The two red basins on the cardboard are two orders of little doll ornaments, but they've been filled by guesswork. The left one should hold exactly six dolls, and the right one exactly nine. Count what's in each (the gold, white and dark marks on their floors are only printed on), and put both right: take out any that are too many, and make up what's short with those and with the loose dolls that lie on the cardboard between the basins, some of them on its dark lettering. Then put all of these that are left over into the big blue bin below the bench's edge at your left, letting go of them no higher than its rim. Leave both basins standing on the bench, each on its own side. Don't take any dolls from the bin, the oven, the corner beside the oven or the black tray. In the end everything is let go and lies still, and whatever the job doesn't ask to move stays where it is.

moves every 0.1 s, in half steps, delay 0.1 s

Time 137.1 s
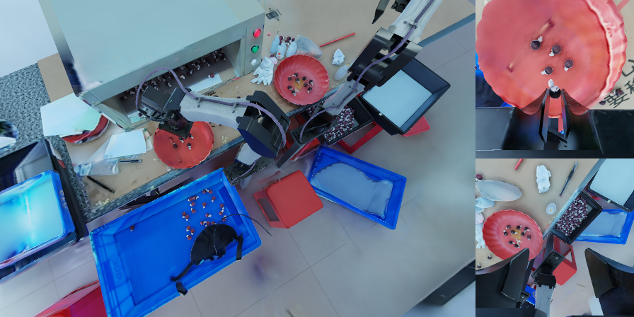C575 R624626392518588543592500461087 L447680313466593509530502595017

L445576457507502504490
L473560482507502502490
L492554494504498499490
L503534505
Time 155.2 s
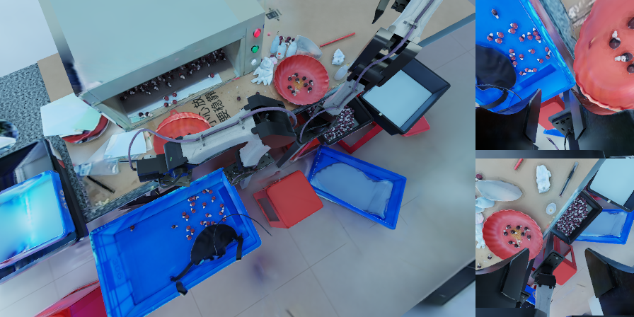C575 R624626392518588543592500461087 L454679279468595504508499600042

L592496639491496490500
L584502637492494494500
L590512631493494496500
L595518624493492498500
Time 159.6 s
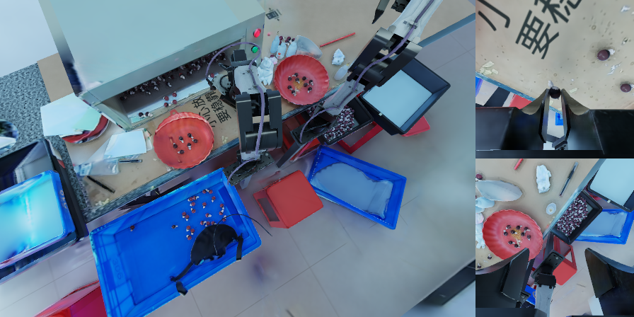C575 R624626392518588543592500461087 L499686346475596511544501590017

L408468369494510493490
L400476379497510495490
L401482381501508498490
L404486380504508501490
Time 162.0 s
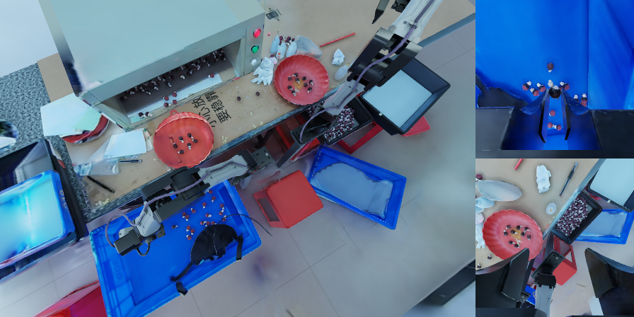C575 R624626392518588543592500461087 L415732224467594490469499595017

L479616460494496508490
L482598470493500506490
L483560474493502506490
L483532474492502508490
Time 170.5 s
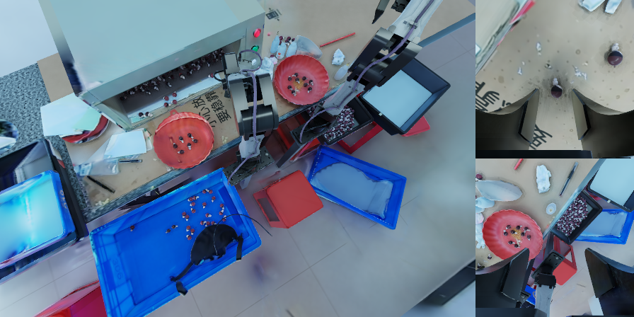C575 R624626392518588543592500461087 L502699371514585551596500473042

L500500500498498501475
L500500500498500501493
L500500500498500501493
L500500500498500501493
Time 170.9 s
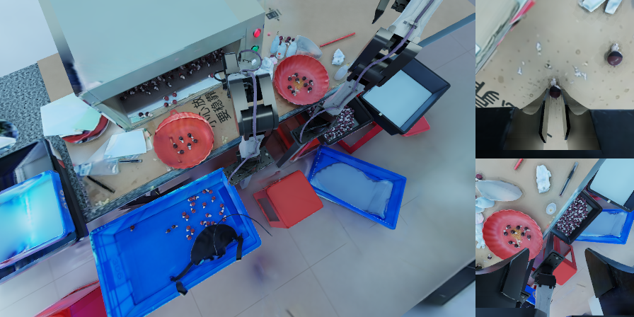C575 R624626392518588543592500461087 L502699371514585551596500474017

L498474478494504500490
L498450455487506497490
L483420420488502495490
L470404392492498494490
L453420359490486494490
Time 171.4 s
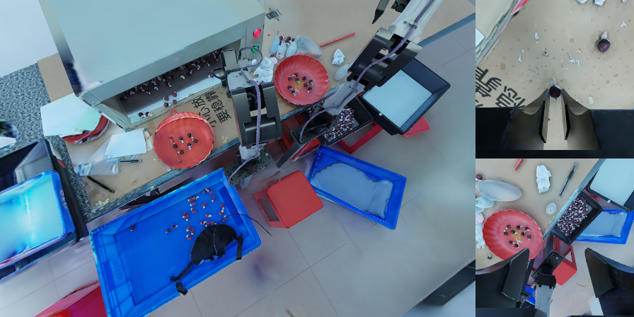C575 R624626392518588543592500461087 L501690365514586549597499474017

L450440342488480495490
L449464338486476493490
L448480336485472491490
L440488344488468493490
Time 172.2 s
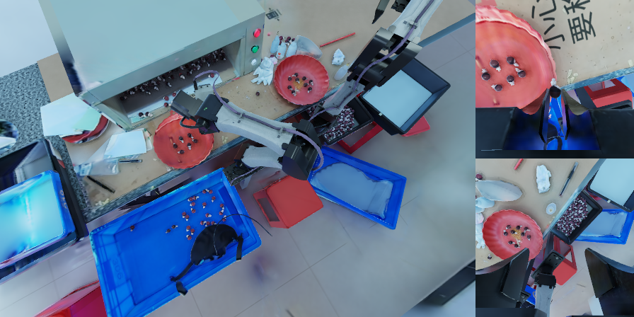C575 R624626392518588543592500461087 L473673319487587548597501525017

L421504355498452499490
L414514347496446501490
L404516339494442508490
L400522334492434508490
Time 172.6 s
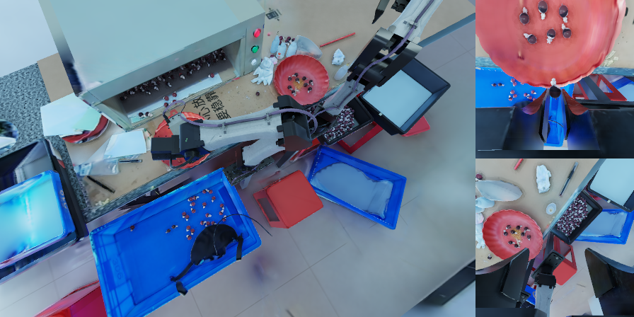C575 R624626392518588543592500461087 L460675294473588538581500559017

L396526325490428509490
L401542321488424503490
L409552319488420501490
L412562325490422501490
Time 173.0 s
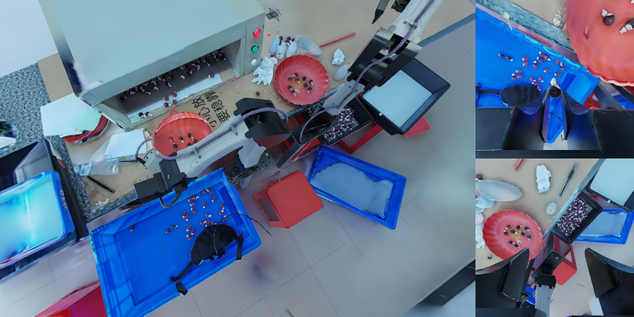C575 R624626392518588543592500461087 L447680268461589523553501585017

L413570328490422503490
L417582336492424502490
L421592341493426504490
L428608351493430504490
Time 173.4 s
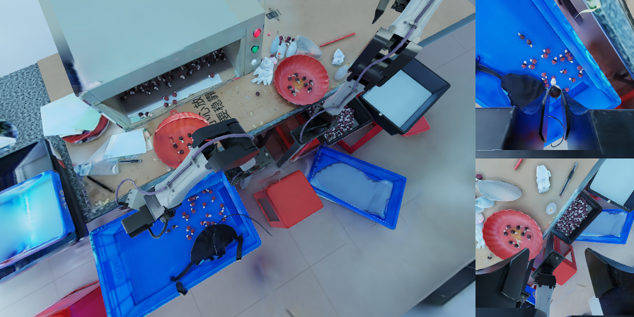C575 R624626392518588543592500461087 L435693244459591506518502598017

L433618356493432504490
L441632371495438503490
L448642379495440503490
L461654399496446501490
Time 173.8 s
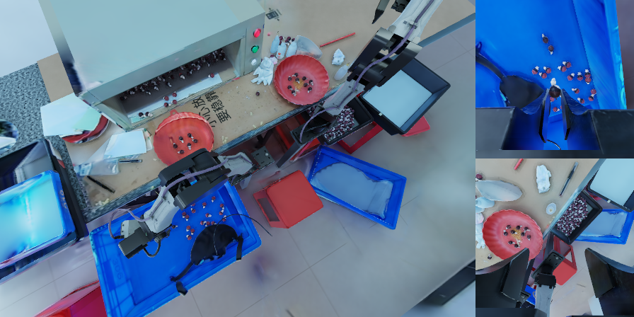C575 R624626392518588543592500461087 L425712226460592494487501599017

L474662416496452499490
L488656437497466497490
L498648453497476497490
L501624471499488498490
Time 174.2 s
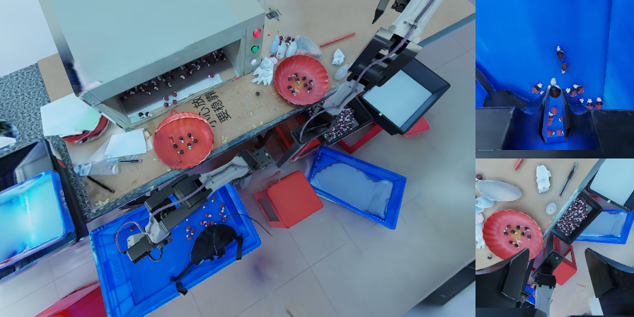C575 R624626392518588543592500461087 L421737218465593488468500595017

L502608483501498498490
L503570487
L505544488
L506526490
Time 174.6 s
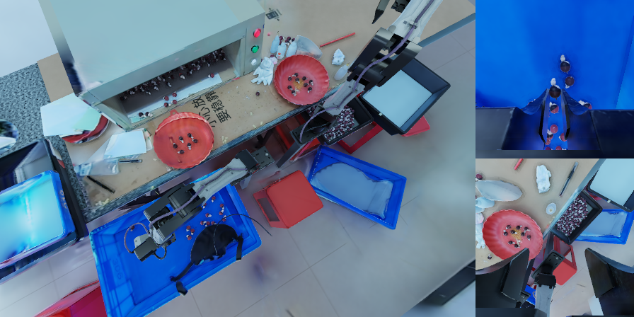C575 R624626392518588543592500461087 L420750216466593488466500594017

L506522490
L508522490
L510524491
L511522495
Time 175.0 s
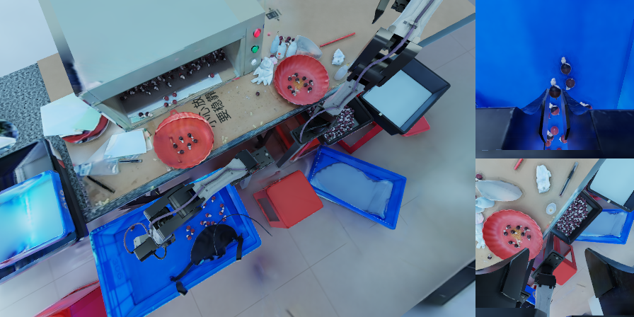C575 R624626392518588543592500461087 L420750216465593488466500594017

L512518497
L506508498
hold
hold
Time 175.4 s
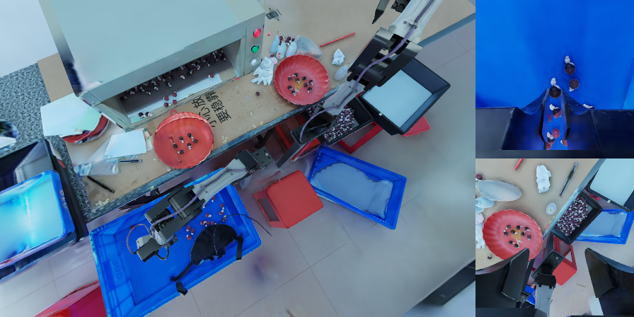C575 R624626392518588543592500461087 L421753215466593488466500594017

hold
hold
L503498503500500500515
L506496507501500498515
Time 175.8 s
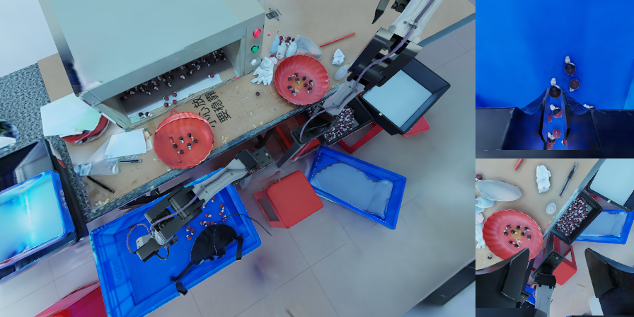C575 R624626392518588543592500461087 L421753215466593488466500594017

L513464519507502494513
L521432532510502489500
L520380546510516489500
L512330555509530494500
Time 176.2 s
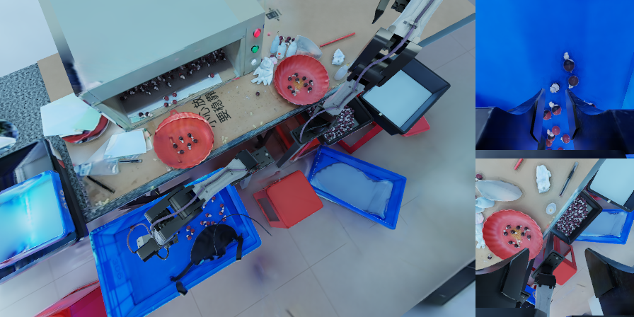C575 R624626392518588543592500461087 L423751217469594490467499594030

L506302563506542500500
L506302579507550504500
L529324608508558500505
L548346628511560495505
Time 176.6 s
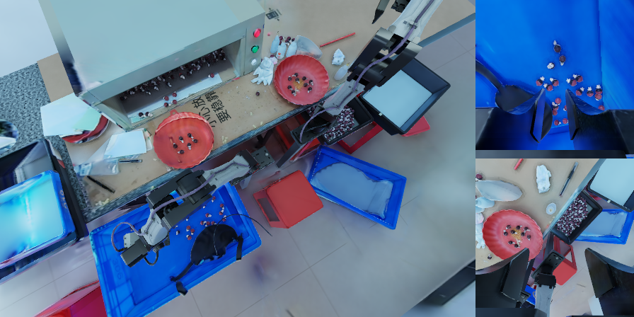C575 R624626392518588543592500461087 L422722220464593494483500599031

L569364643511564493500
L576372647509566496500
L587386657509570496500
L592398660509572496500
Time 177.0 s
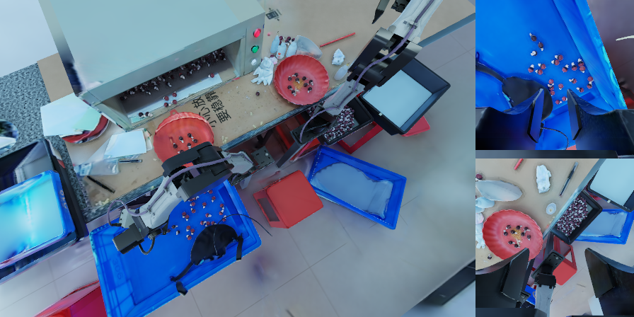C575 R624626392518588543592500461087 L429701237463593505513499599035

L602416666509574496500
L610428667509574494500
L617442670509574494505
L619448667508574492505
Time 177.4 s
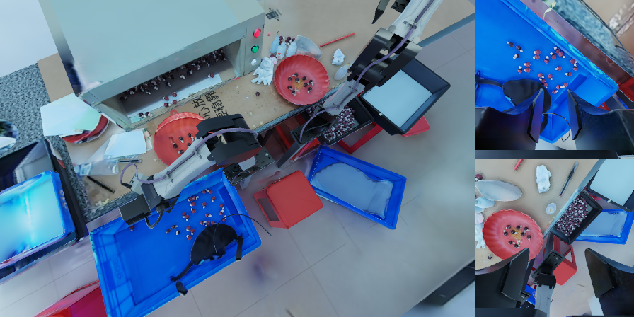C575 R624626392518588543592500461087 L440687259466592518547501588036

L620460667510572491505
L621468662508570490500
L621480661507564488500
L618486657507560488500
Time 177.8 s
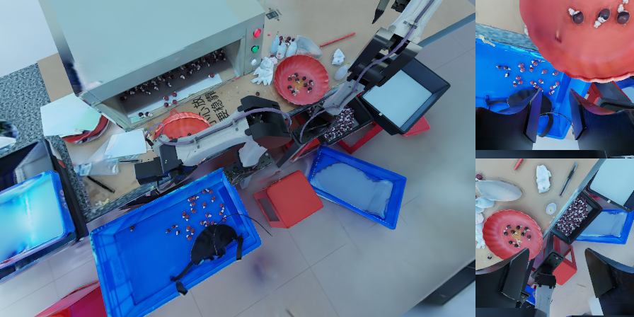C575 R624626392518588543592500461087 L452680284474592529577502564041

L616494651505556486500
L614500644503548487500
L610506636500546492500
L604508628497542497500
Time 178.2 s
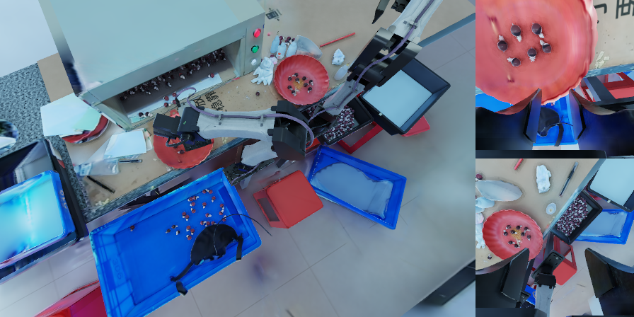C575 R624626392518588543592500461087 L465677311487591539596501529041

L600512622497542503506
L596514622500540506506
L600520622502538506505
L603524626501536504500
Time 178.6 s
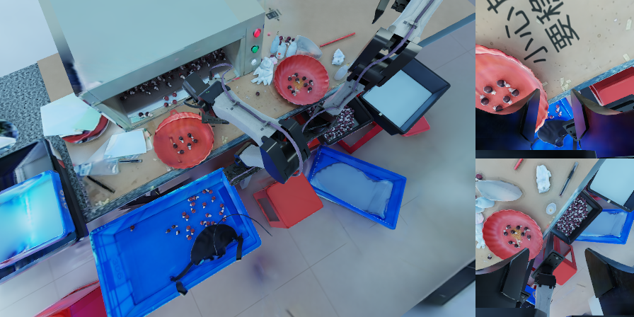C575 R624626392518588543592500461087 L483678334501591541600502493047

L604524634503536503500
L600514645510534506500
L595508651516530506500
L599514650516526504500
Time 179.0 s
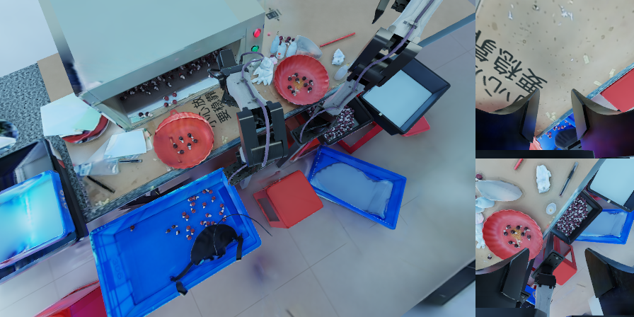C575 R624626392518588543592500461087 L502685354513592536593500464047

L599528631511516501505
L599534617509508502505
L582534582506500500500
L568530554506496500500
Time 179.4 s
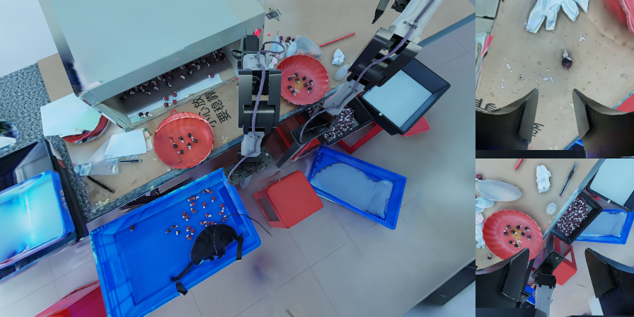C575 R624626392518588543592500461087 L518692374519592535587501450052

L538528525504494501500
L519528509502494501500
L508524500501498502500
L508524490498500501500
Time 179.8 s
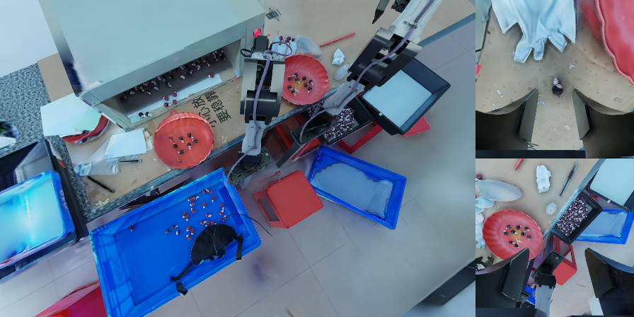C575 R624626392518588543592500461087 L525697379520591535586501449052

L508520483
L508516481
L507510486
L507508486
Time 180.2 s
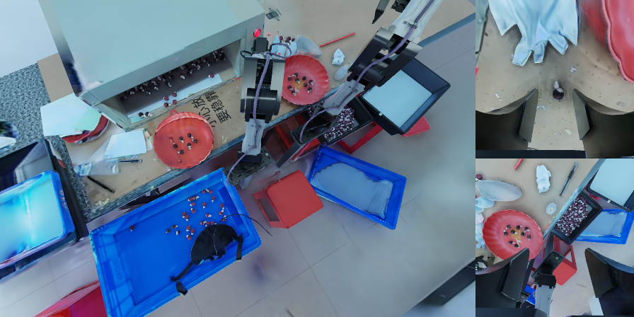C575 R624626392518588543592500461087 L525699379520591536586501449052

L506508484
L508508483
L507506486
L504502493
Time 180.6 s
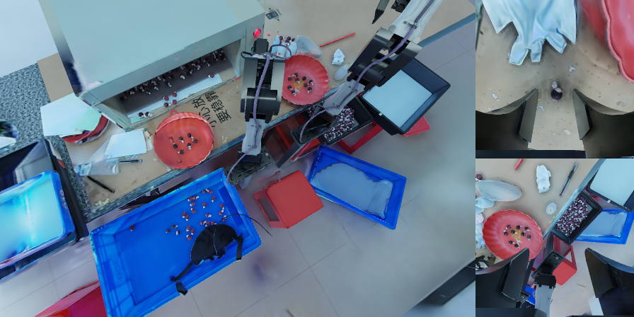C575 R624626392518588543592500461087 L525700378520592534586500449052

hold
hold
hold
hold
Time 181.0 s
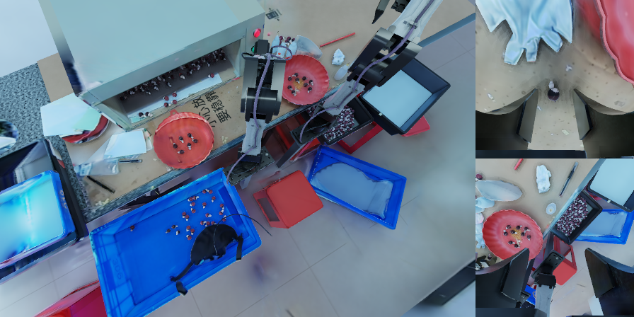C575 R624626392518588543592500461087 L526700377520592534586500449052

hold
hold
hold
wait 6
L500498500500500500460
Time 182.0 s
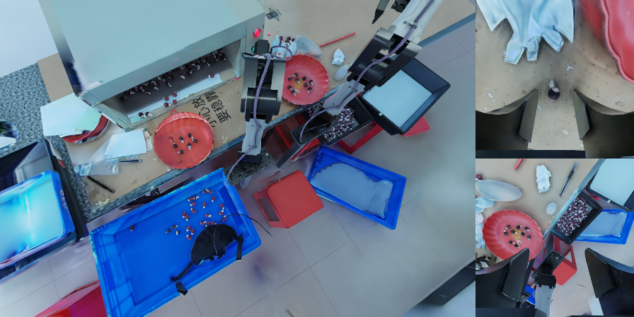C575 R624626392518588543592500461087 L525700377520592534586500450052

L502498499500500500460
L500496500500500500472
L500498500500500500493
L500498500500500500493
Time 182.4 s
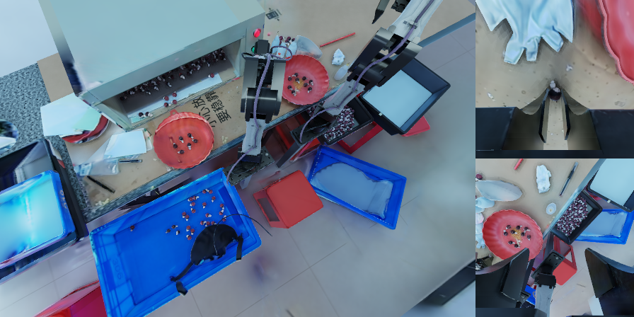C575 R624626392518588543592500461087 L525700377520592534586500449017

L500498500500500500493
L488482472494504500490
L479466445490508501490
L456452402487504497490
L437450372484500496490
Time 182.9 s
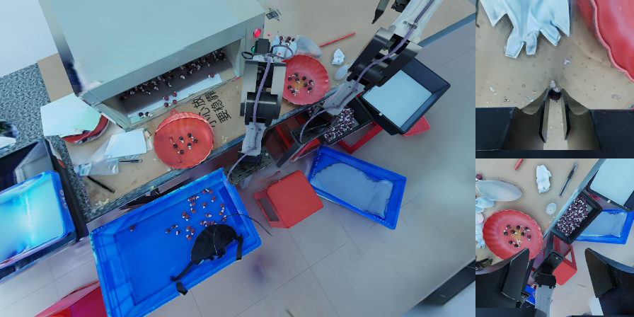C575 R624626392518588543592500461087 L525696375520592534586501449017

L417456350482488494490
L416462346484480494490
L417468348486476493490
L416472355485474491490
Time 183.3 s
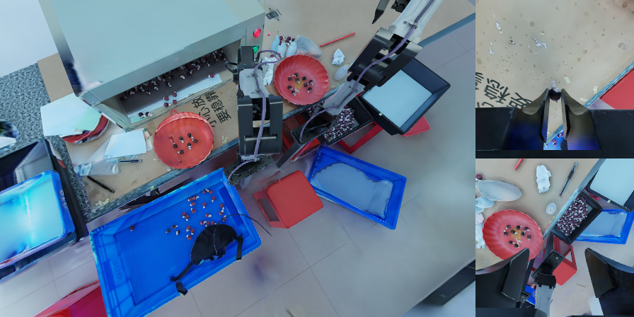C575 R624626392518588543592500461087 L510686355516592536591501459017

L409476367489470490490
L407482376491468490490
L405484382494464491490
L405484389496464491490
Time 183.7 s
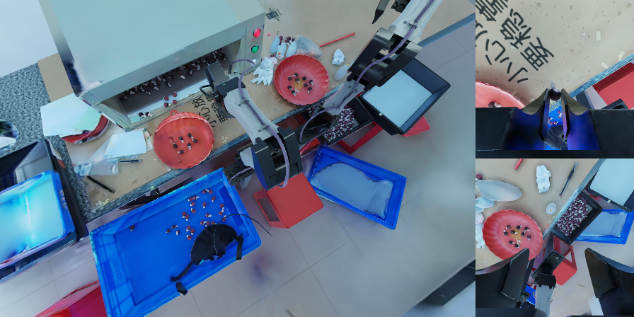C575 R624626392518588543592500461087 L490680337504591540599502485017

L404482387498460492490
L401476390503458495490
L407480382505456497490
L415492373505452495490
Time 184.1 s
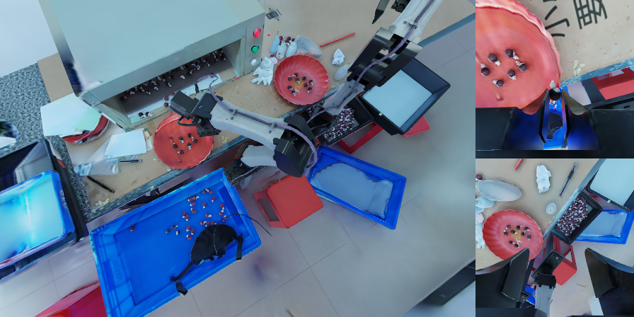C575 R624626392518588543592500461087 L471677316489592538598503520017

L419500364505448497490
L414500361506446500490
L402504356505440505490
L387508354504434509490
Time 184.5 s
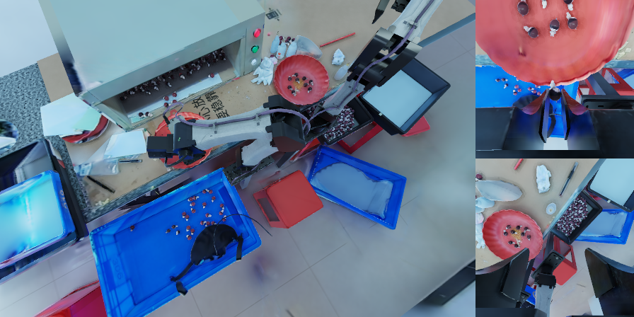C575 R624626392518588543592500461087 L458678291478592531583502555017

L381520354503430510490
L380528352502424508490
L386538348499422504490
L390546343497420503490
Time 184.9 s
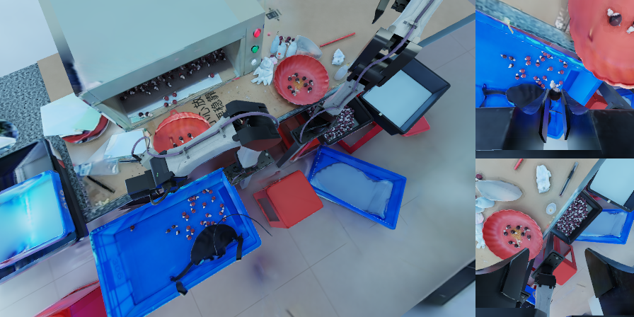C575 R624626392518588543592500461087 L443681268467592521557502582017

L393558346497422503490
L396568349499424502490
L400584357499428504490
L406596361499430504490
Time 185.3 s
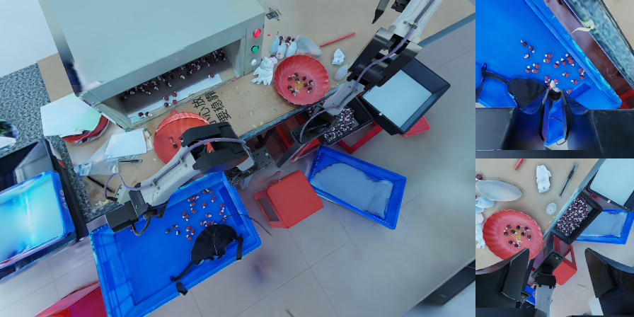C575 R624626392518588543592500461087 L427690246462592506523503597017

L414610370499432504490
L417622375499436504490
L429636386500440506490
L437648395500444506490
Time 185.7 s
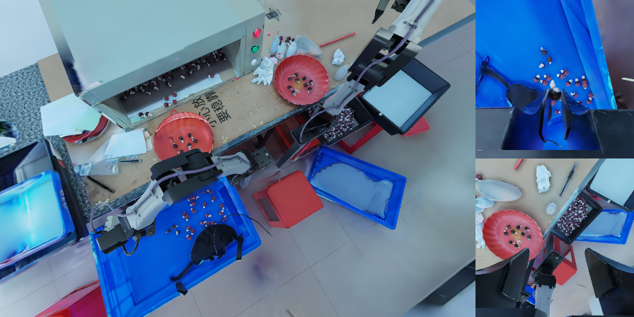C575 R624626392518588543592500461087 L414707228462592494493504600017

L454660413501450504490
L464668427502454501490
L482662447502468499490
L494652460503478497490
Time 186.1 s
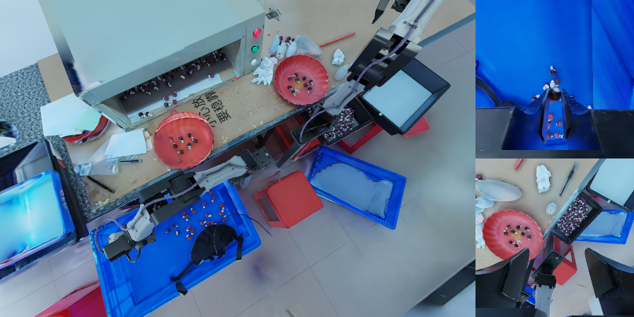C575 R624626392518588543592500461087 L406731218464592487471502596017

L500630477503492497490
L496612486504500499490
L499578490
L501552489
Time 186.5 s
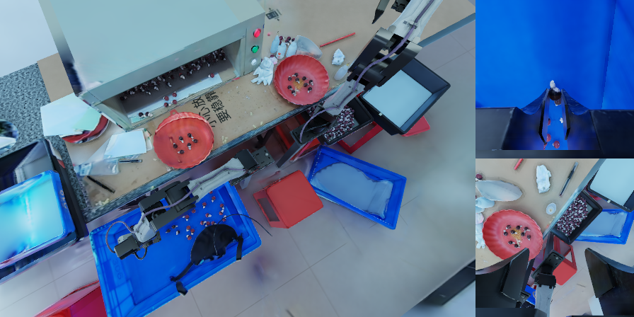C575 R624626392518588543592500461087 L405748216466593487467501594017

L504534491
L504528491
L507532494
L509532496
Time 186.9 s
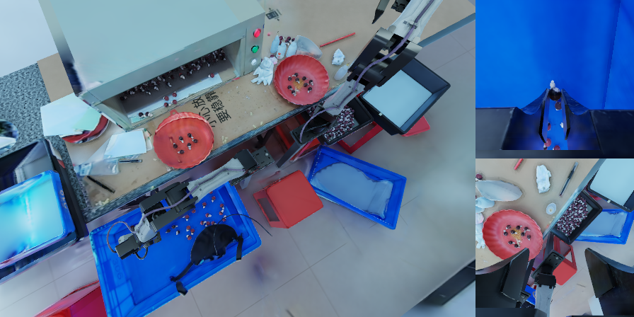C575 R624626392518588543592500461087 L404749216466593486467502594017

L509530496
L510522497
L504510499
hold
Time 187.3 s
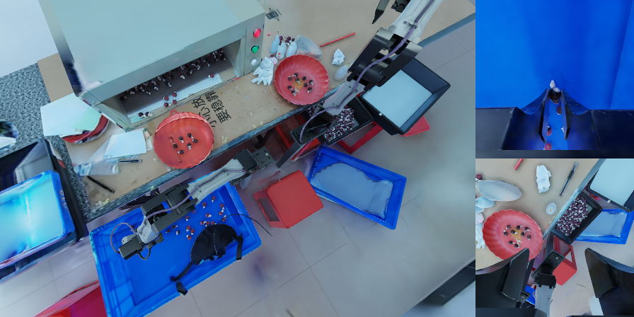C575 R624626392518588543592500461087 L406754215467593487466500594017

L496496501
L496498501
hold
hold
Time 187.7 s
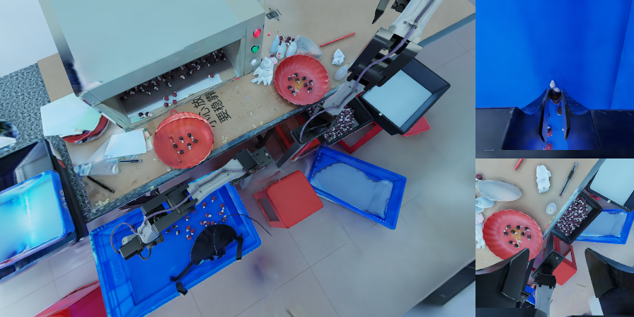C575 R624626392518588543592500461087 L405754215466593488467500594017

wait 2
L500496500500500500515
L500494500500500500515
L501476502500500500517
L501456502500500500505
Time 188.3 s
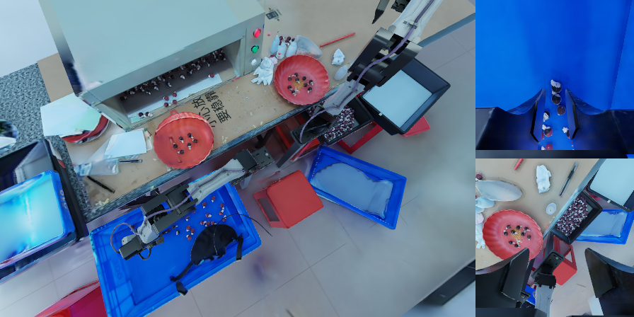C575 R624626392518588543592500461087 L405754215466593488467500594031

L501412502500500500507
L501368502
L498334501500500500507
L493322498
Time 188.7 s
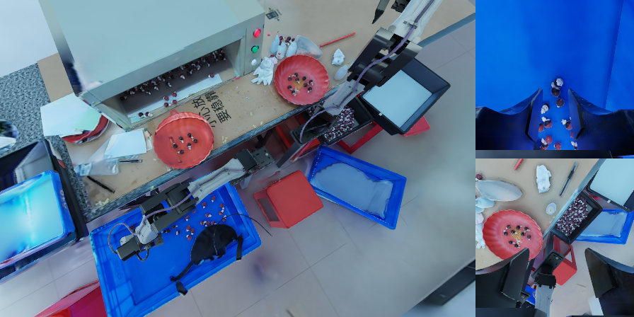C575 R624626392518588543592500461087 L406746215466593488467500594039

L503350505500500500506
L516384512503500495500
L521416517504500493507
L519432516506500492505
